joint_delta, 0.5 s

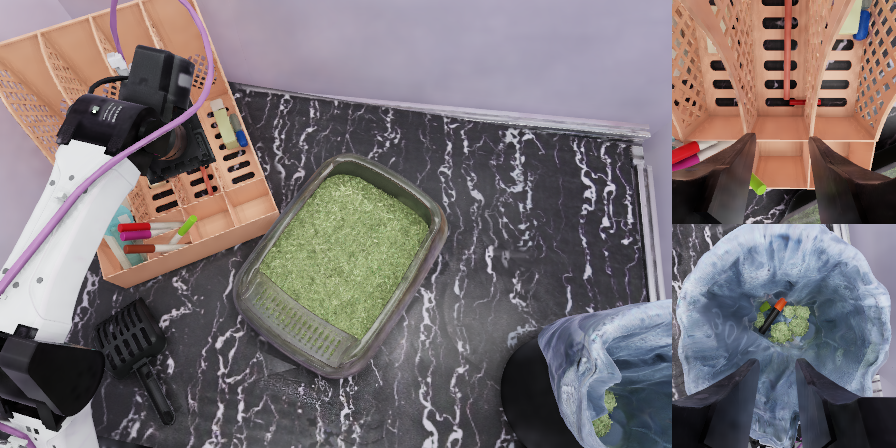R joints -19 72 101 -80 -5 -4, 241 -375 341, 62 -14 -78, -22 -97 -1, 33. L joints -6 129 129 -65 -18 -33, 509 290 155, 42 27 -87, 53 -85 -1, 43. Camera 229 2 775, 33 5 -94, 15 -99 0

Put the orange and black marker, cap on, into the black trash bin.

R500500500500500500501 L499497491507499499502
